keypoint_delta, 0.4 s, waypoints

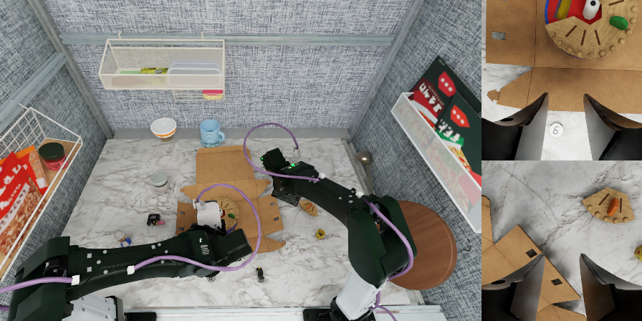R 175 710 441, 34 81 48, 87 -7 -50, 40. L -77 698 278, -11 68 73, 99 -1 16, 40. Camera 806, 1 76 65, 100 -1 0

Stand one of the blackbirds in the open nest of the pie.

R645513541546479509522485492 L633501456518546440525544455
